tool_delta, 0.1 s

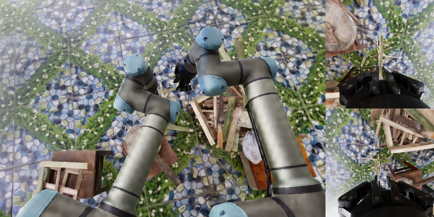R 68 732 314, -24 97 -7, 26 0 -97, 34. L -32 820 306, 19 98 5, -29 1 96, 12. Camera 1180, 0 96 27, 100 0 0

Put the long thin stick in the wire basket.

R497493523498499496499 L479487483500500500488
